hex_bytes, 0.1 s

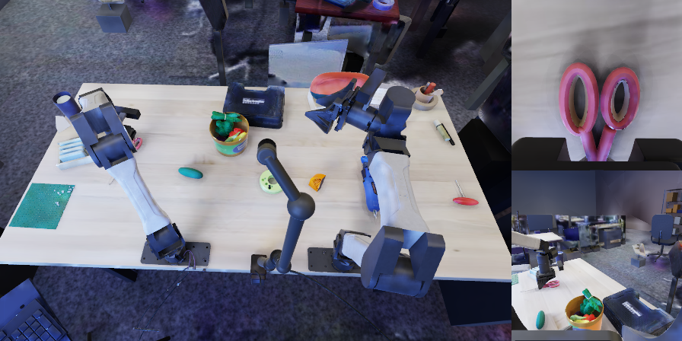R 157 538 524, -81 1 58, 58 2 81, 56. L -472 829 556, -1 100 -1, 98 1 -20, 18. Camera 842, 0 85 53, 100 0 0

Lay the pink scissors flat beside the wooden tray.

8008008008008008003E6800800800800800800FFF
